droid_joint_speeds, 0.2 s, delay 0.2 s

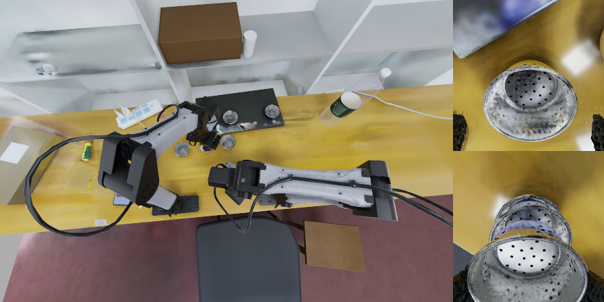R joints 76 72 52 -72 0 33, 43 -57 107, -1 -4 -100, 68 -73 2, 74. L joints -29 99 66 -57 0 -4, 261 85 61, 0 0 -100, -44 -90 0, 94. Camera 0 0 700, 32 -1 -95, -9 -100 -2

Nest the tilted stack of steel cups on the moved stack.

[0.00, 0.00, 0.00, 0.01, 0.00, 0.00, 0.28, -0.01, -0.01, 0.00, -0.01, 0.00, 0.00, 0.00]
